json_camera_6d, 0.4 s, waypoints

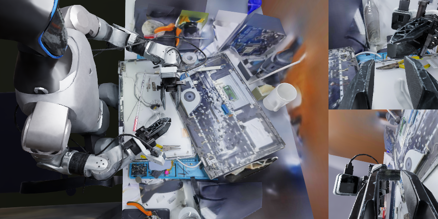R 8 40 627, 80 -56 21, 12 50 86, 23. L 20 -8 639, -1 95 -32, -99 2 12, 30. Camera 712, 0 -32 -95
{"right": {"position": [0.008, 0.040, 0.627], "rotation": [0.589, 0.659, -0.468, 0.123, 0.499, 0.858], "gripper": 0.023}, "left": {"position": [0.020, -0.008, 0.639], "rotation": [-0.119, -0.316, -0.941, -0.993, 0.025, 0.118], "gripper": 0.030}}

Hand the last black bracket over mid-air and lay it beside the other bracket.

{"right": {"position": [0.010, 0.037, 0.623], "rotation": [0.587, 0.656, -0.474, 0.143, 0.492, 0.859], "gripper": 0.000}, "left": {"position": [0.019, -0.005, 0.636], "rotation": [-0.122, -0.318, -0.940, -0.992, 0.014, 0.125], "gripper": 0.029}}
